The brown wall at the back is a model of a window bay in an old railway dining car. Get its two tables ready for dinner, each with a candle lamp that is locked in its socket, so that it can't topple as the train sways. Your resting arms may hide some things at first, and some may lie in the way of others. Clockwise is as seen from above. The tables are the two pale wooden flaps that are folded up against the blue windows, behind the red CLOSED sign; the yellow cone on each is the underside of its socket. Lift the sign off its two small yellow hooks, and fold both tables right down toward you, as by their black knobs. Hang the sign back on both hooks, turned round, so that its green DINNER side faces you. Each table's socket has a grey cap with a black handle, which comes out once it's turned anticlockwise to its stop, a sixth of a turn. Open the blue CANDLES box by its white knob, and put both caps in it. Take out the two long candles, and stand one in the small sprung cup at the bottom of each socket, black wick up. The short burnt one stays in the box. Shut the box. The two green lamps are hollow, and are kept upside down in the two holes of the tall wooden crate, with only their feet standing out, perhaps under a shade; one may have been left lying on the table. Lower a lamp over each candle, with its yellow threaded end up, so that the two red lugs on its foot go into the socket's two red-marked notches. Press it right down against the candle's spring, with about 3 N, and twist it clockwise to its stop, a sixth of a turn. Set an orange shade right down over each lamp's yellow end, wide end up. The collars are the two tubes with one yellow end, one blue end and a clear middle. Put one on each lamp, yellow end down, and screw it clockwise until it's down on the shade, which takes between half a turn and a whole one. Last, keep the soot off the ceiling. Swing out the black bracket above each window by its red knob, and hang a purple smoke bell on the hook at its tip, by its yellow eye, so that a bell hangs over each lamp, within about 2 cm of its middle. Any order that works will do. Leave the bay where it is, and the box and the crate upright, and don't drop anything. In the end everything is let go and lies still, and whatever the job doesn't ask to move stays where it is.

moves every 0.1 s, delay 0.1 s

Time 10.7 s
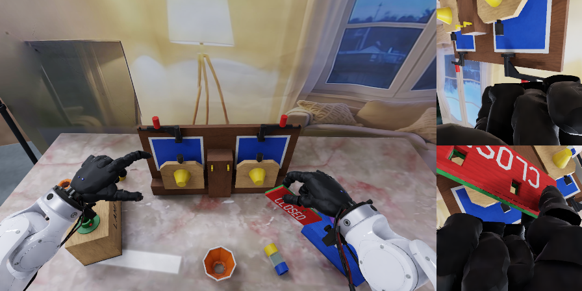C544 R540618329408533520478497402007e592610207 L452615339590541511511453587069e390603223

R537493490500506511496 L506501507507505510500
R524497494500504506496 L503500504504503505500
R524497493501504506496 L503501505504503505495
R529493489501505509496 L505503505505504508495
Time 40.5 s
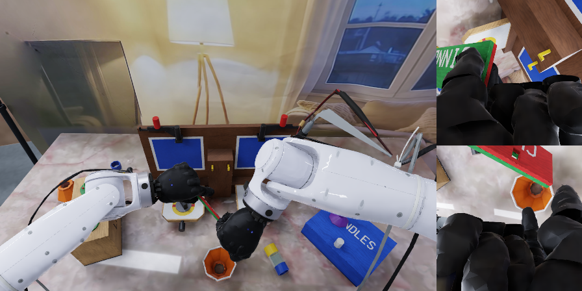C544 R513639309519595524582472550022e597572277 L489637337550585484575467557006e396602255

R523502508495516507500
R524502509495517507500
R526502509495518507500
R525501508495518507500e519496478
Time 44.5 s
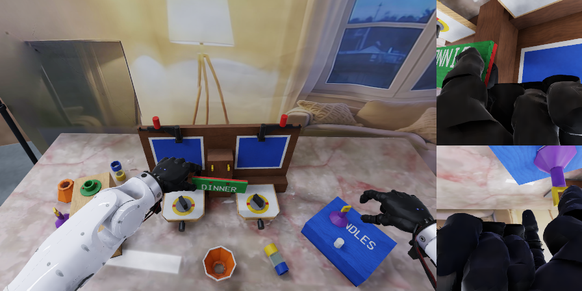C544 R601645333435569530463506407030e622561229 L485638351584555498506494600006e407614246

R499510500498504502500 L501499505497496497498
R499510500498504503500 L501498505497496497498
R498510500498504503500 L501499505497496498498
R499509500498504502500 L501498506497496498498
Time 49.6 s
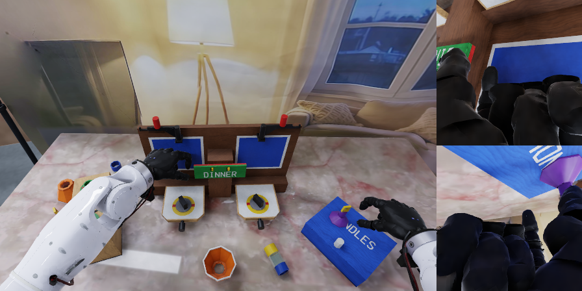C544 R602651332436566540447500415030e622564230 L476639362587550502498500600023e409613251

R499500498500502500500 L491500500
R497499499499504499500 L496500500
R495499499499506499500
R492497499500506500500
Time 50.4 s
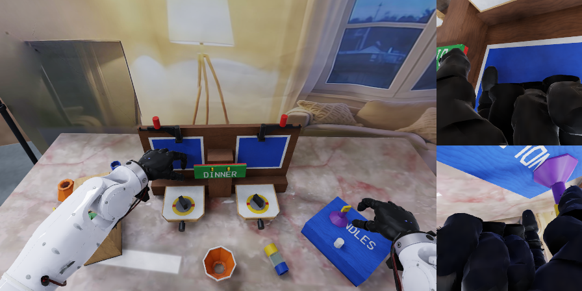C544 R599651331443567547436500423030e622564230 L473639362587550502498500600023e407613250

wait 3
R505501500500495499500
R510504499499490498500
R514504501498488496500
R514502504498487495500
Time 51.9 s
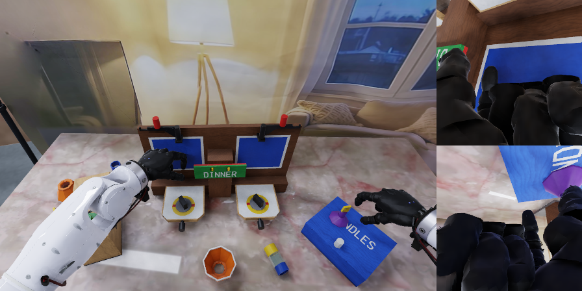C544 R604652336436576508487499401030e621568236 L473639362587550502498500600023e407613250

R501498508500491498500
R500499506501494499500
R496501502500492498500
R494502503500490498500
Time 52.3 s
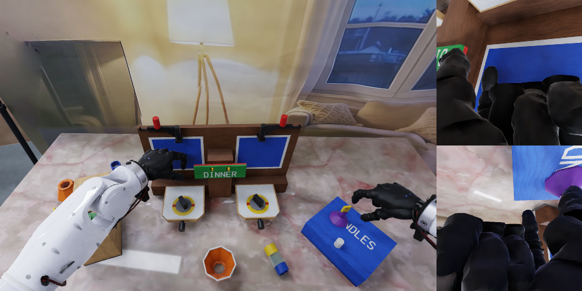C544 R603652338438578498502499400030e619571241 L473639362587550502498500600023e407613250

R497500503501494499500
R500499503
hold
hold
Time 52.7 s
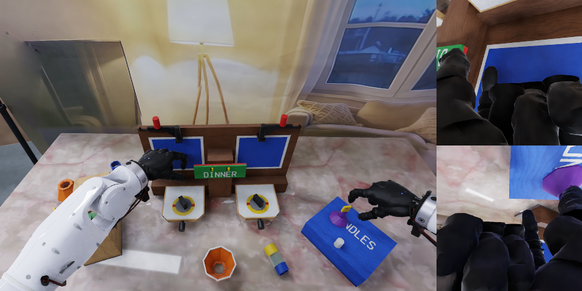C544 R602653338439579494509500400030e618572243 L473639362587550502498500600023e407613250

hold
R502486502498502502500
R503473504497504505500
R497466513500508506500
R489468518502511507500
R479477517504513506500
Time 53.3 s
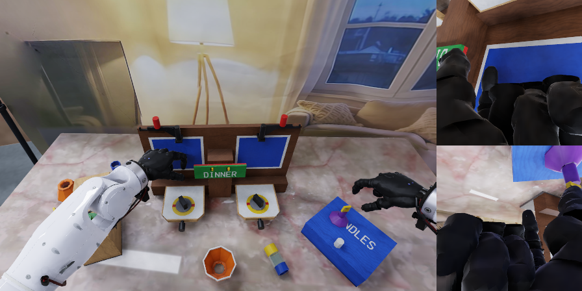C544 R601643342433574499500498400030e619569240 L473639362587550502498500600023e407613250

R476486516504515505500
R479495502503516505500
R487498492502516504500
R500504478500517502500
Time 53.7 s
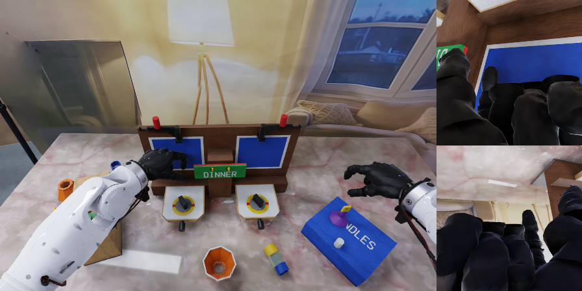C544 R594637348430568520476504403030e621566236 L473639362587550502498500600023e407613250

R505507469498517502500
R509514467497517502500
R507516473498514502500
R505515480498510501500
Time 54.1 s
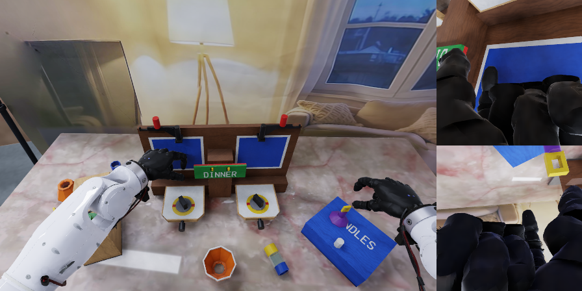C544 R597640338435566537452503412030e622561230 L473639362587550502498500600023e407613250

R504514487498507500500
R502514492499506500500
R501514494499505501500
R499512495499504501500
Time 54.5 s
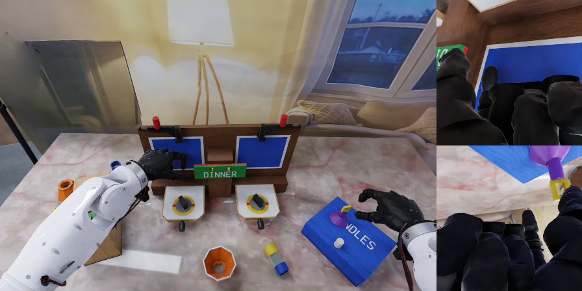C544 R599645333439567543443501418030e622562229 L473639362587550502498500600023e407613250

R500510496499503500500
R500509496499503500500
R500509496499503501500
R500509496499503501500
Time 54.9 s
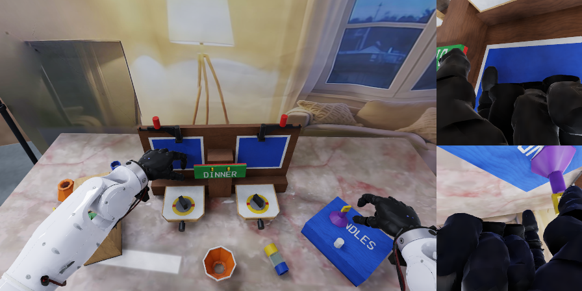C544 R599648332441567546439501421030e622563230 L473639362587550502498500600023e407613250

R501508497
R501505498
R501502499
hold
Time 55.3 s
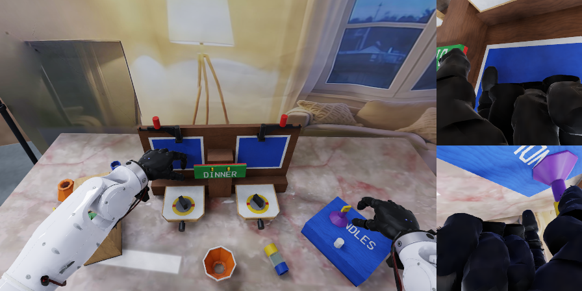C544 R599650332442567547437500422030e622565231 L473639362587550502498500600023e407613250

hold
R491508506
R483514512
R481514514
R485511513
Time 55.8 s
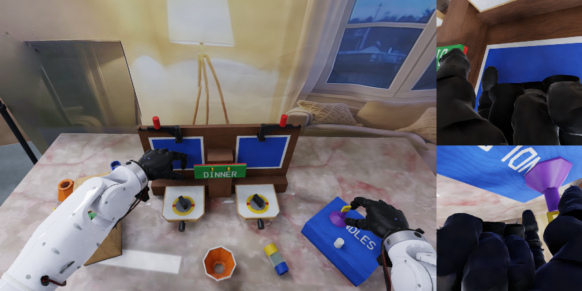C544 R595654334442567546437499422030e621568233 L473639362587550502498500600023e407613250

R490508510
R492505507
R497501504500501499468
R499499503500501499468
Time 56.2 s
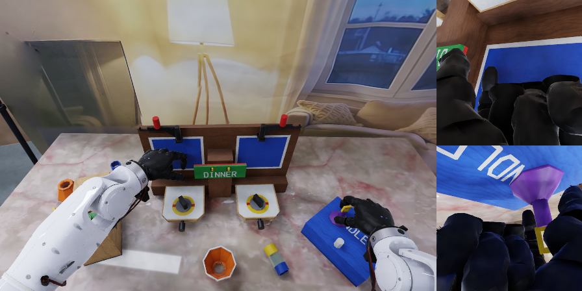C544 R591658337442567547437499422021e619573237 L473639362587550502498500600023e407613250

R499496501500500500491
R499494501500500500491
R500488501501500500491
R501483502
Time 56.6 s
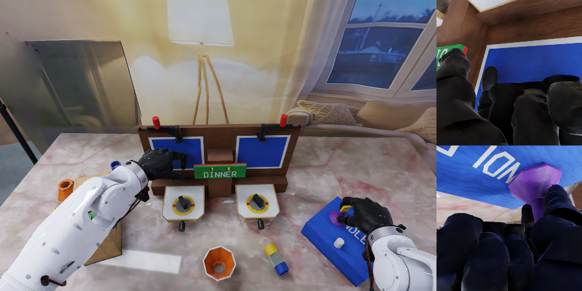C544 R590657337442567546437499423012e620572237 L473639362587550502498500600023e407613250

R502479502
R501477502
R501484502
R500493502
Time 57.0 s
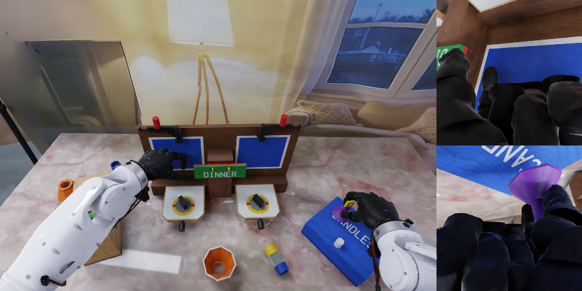C544 R591650338442567547437499423012e621569235 L473639362587550502498500600023e407613250

R501498501
R501498501
R501498501
R501498501
R501498501
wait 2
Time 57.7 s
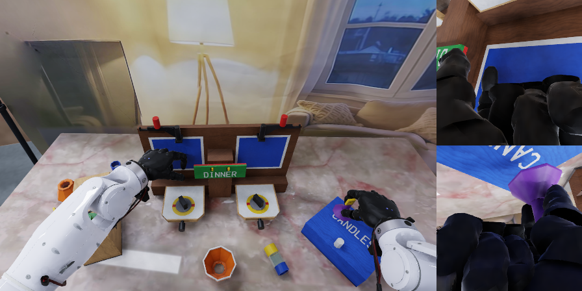C544 R591649338442567547437500423012e621568234 L473639362587550502498500600023e407613250

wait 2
R511501509501501500491
R521501518503502499491
R529502521503503499491
R531502519503504499491
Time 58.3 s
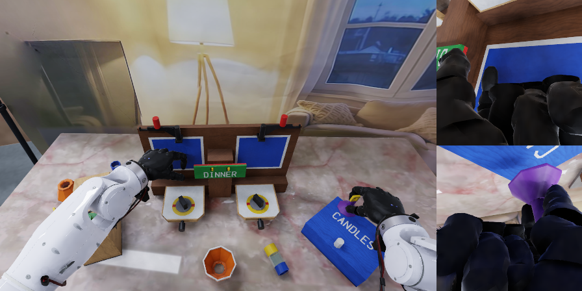C544 R597649342444566550435502424012e620569235 L473639362587550502498500600023e407613250

R527502514503504499491
R527504510502504500491
R530507508501504500491
R530507506501504499491
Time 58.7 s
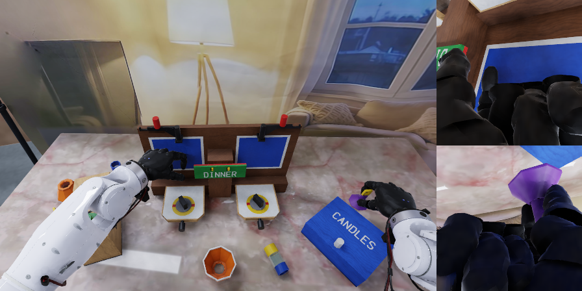C544 R608650347447565555431505428012e620571237 L473639362587550502498500600023e407613250

R529512500499505500491
R531515496498506501491
R529515495498505500491
R527516492498505500491
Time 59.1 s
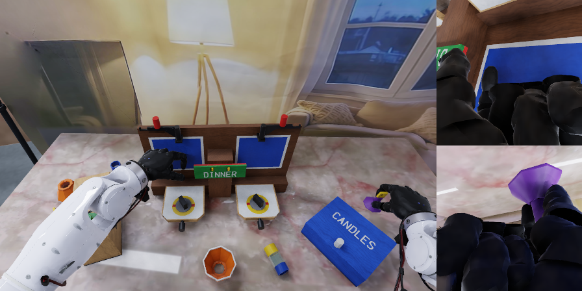C544 R621654347451565558426504433012e619573238 L473639362587550502498500600023e407613250

R526518489498505501491
R524518488497505501491
R514513492498503501491
R510511493498502501491
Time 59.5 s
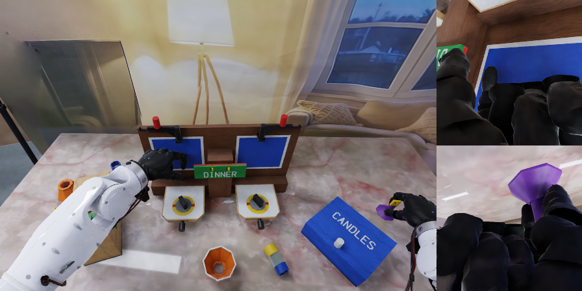C544 R631659343454566560421501438012e619574238 L473639362587550502498500600023e407613250

R510511492498503501491
R511511491498503501491
R507510493
R506508494499501500491
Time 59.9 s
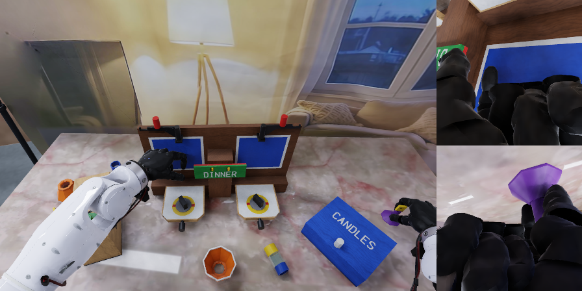C544 R635662341455566560419499441012e618575238 L473639362587550502498500600023e407613250

R505507495
R505507495499501501491
R504507495
R504507495498501500491
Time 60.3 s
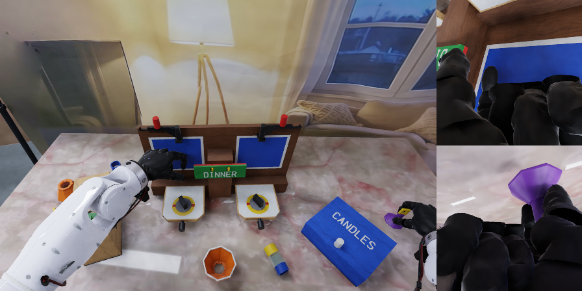C544 R638664339456566561418498442012e618576238 L473639362587550502498500600023e407613250

R503506496
R501504497
R499503498
R499503498
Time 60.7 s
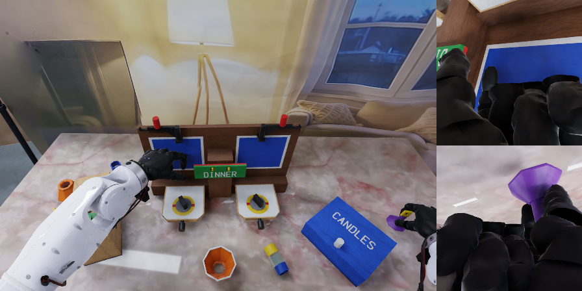C544 R639665338456567560418497443012e618576238 L473639362587550502498500600023e407613250

R499503499
R499503499
R499502499
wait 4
R500506500501501501491
R500510500
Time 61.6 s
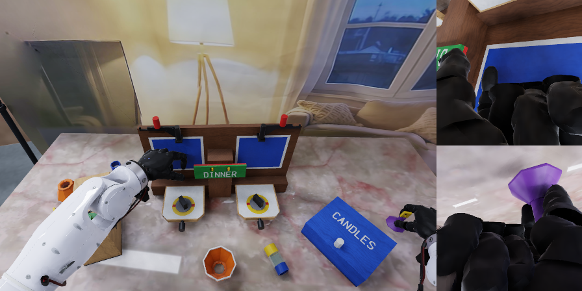C544 R639666338456567560418497443012e618577238 L473639362587550502498500600023e407613250

R500511500
R501509500
R501508500
R501507500
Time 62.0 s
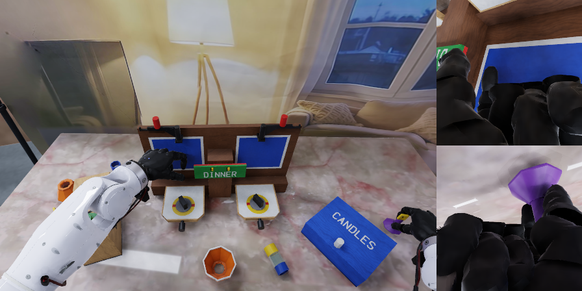C544 R639670338456566561417497444012e616580240 L473639362587550502498500600023e407613250

R501507500
R501507500
R500504500
hold
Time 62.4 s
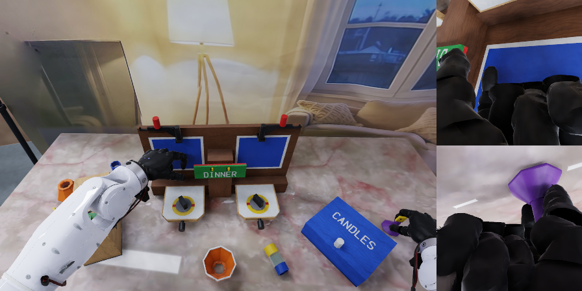C544 R639673338456566561417497444012e615582241 L473639362587550502498500600023e407613250

R501500500500500499527
R501500500500500499527
R500500500500500500517
hold
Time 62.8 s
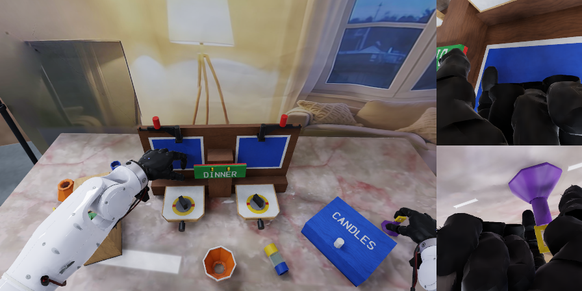C544 R639673338456566561417497444032e615582241 L473639362587550502498500600023e407613250

hold
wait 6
R502493498
R503486496
R507475494
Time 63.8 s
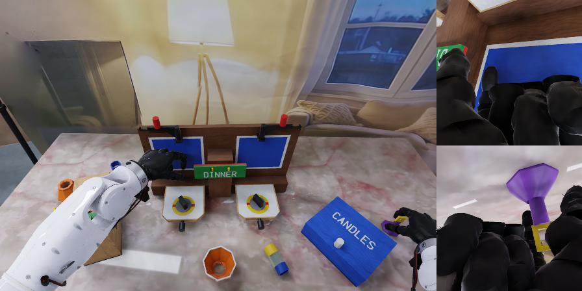C544 R639672337456566560418496444033e616581240 L473639362587550502498500600023e407613250

R508467494
R493469502503496502500
R477476509505492505500
R479487508504494504500
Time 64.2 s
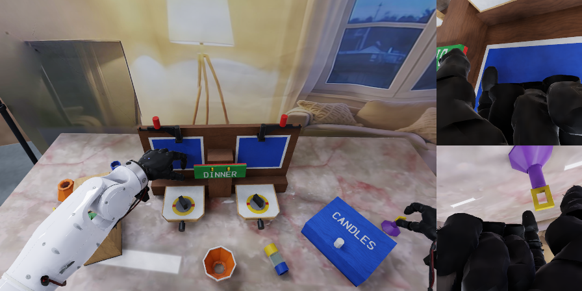C544 R638661336453564560420496441033e619573236 L473639362587550502498500600023e407613250

R480489501504496503500
R473489495504495504500
R474493494503495504500
R474496491503498502500
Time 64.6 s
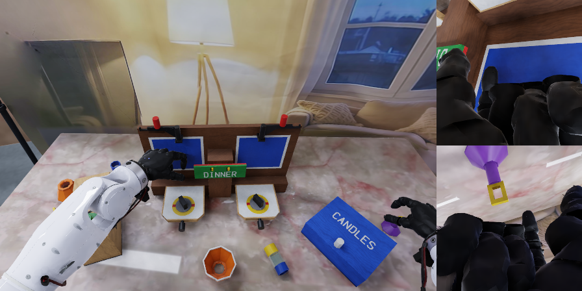C544 R628657337445558560425495435033e620571234 L473639362587550502498500600023e407613250

R469498488503500501500
R466500487502500502500
R467500490502501501500
R466499492502503500500
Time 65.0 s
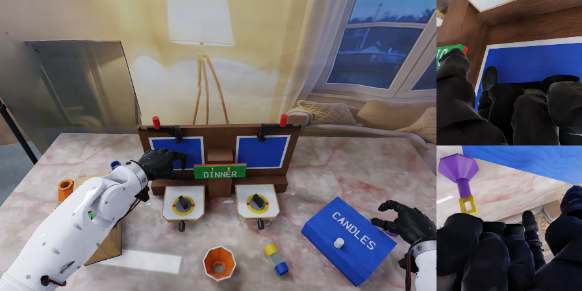C544 R616656333444554562425497434033e621570233 L473639362587550502498500600023e407613250

R465499493501503500500
R462498494500502501500
R462496494500502501500
R464495494501502501500
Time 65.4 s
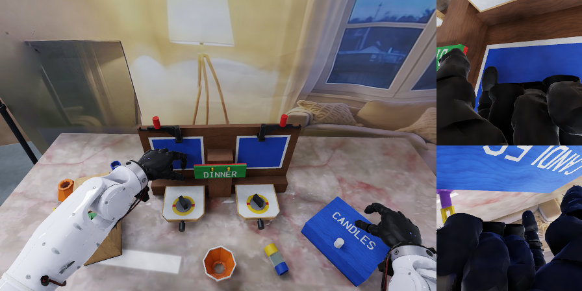C544 R603655331447554566421499438033e620571233 L473639362587550502498500600023e407613250

R465495491
R467495487501501502500
R470495486e498509495
R481498491e498507495
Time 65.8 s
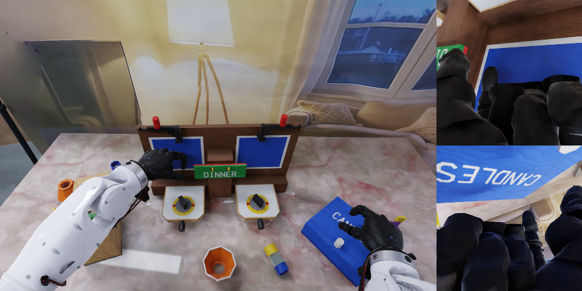C544 R590652328448552568420499440033e620574233 L473639362587550502498500600023e407613250

R486499492501501501500
R487500491
R485501490501501501500
R488501492
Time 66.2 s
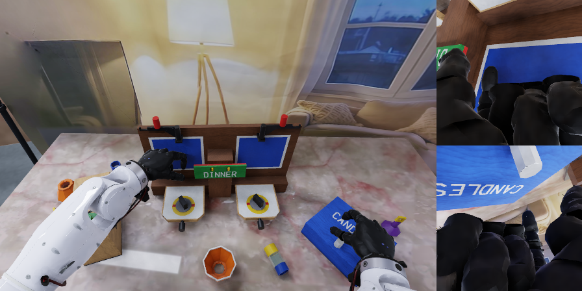C544 R584652324449551569419499441033e619576232 L473639362587550502498500600023e407613250

R490502493
R492501494
R493501494501501500500
R493501495
